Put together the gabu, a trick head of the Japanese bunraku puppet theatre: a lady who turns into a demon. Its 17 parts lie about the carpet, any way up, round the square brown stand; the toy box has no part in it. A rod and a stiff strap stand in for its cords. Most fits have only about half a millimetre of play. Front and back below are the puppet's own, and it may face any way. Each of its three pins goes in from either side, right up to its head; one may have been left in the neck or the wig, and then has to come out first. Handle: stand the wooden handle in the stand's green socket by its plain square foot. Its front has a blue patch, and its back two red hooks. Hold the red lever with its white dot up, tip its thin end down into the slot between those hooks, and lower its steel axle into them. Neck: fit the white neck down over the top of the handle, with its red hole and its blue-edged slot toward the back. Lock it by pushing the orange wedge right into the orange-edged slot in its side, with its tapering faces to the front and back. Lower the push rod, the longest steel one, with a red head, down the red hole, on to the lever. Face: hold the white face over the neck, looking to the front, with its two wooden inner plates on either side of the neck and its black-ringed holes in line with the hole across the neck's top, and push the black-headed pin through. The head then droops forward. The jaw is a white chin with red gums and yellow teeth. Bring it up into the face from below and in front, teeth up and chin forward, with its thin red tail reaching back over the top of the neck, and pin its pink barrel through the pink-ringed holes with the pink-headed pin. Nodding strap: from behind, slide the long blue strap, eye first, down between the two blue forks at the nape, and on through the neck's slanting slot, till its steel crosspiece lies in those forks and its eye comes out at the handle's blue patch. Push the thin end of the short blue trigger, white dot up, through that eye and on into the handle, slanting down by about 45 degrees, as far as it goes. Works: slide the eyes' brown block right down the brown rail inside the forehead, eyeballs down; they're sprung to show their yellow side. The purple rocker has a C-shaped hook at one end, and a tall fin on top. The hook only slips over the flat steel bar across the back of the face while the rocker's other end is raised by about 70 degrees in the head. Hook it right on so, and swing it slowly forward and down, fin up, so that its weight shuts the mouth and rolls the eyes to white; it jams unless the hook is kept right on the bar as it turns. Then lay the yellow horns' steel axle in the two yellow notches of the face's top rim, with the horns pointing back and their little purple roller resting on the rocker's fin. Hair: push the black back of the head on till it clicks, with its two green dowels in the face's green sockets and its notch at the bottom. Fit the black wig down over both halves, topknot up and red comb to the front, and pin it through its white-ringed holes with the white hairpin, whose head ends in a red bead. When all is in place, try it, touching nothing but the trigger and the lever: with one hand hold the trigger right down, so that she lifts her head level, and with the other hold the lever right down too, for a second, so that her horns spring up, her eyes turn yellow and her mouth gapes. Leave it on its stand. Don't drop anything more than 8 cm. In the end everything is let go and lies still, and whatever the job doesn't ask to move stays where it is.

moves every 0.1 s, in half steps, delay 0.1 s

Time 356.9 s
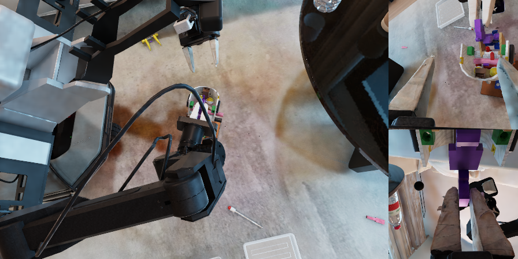C570 R508674333521524595402501521010 L508662356521537410411547499069

R496512492
R496514490
R496516488
R496518488
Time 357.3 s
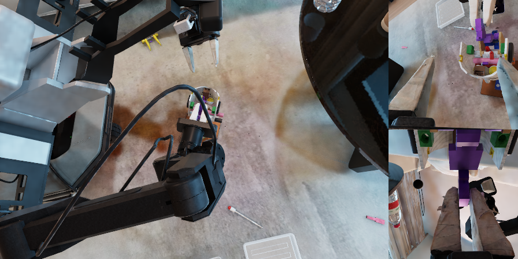C570 R507675332521523595402501521010 L508662356521537410411547499069

R496514492
R496510496
R498506498
R498504498
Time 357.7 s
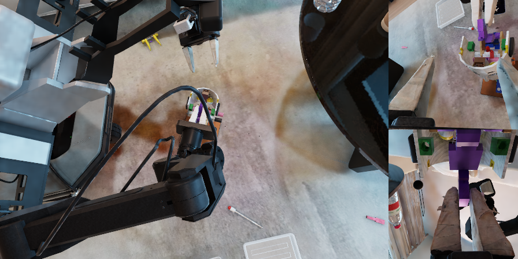C570 R507676331521523595402501521010 L508662356521537410411547499069

R498504498
R498504498
R498504498
hold
hold
